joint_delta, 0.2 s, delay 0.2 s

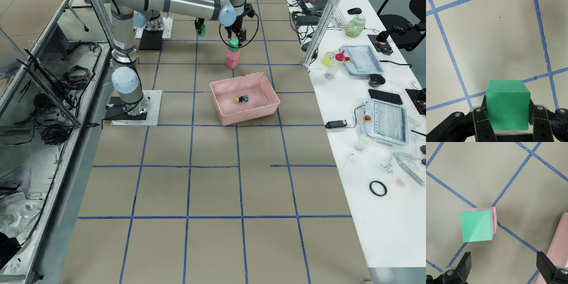R joints 107 -74 92 -113 -89 -20, 546 -63 206, 7 5 -100, 60 -80 0, 87. L joints -108 -84 -123 -62 90 -3, 347 126 154, 0 0 -100, -25 -97 0, 49. Camera 419 -1153 984, 0 50 -87, 100 0 0

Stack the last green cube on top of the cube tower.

R293344787215597421501 L455319797382501715460
